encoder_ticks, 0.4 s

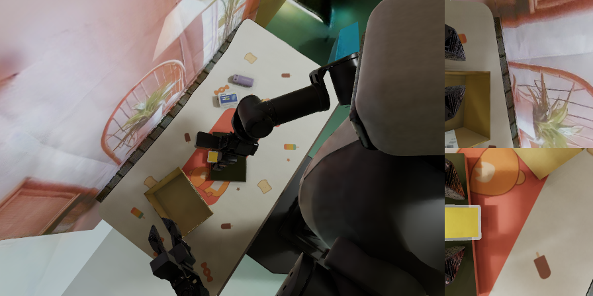R joints -20 -9 56 -81 -57 52 -41, 329 45 27, 31 16 -94, 46 -89 0, 57. L joints 7 83 -64 -107 59 -34 20, 325 337 186, 80 -26 -54, -30 -95 3, 29. Camera 187 202 1031, 13 -19 -97, -82 -57 0
1826,1943,2686,1129,1404,2637,1581,57,2131,2987,1323,829,2723,1663,2277,29

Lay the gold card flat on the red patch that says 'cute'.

1826,1942,2686,1129,1403,2637,1581,30,2131,2987,1323,829,2723,1663,2277,30
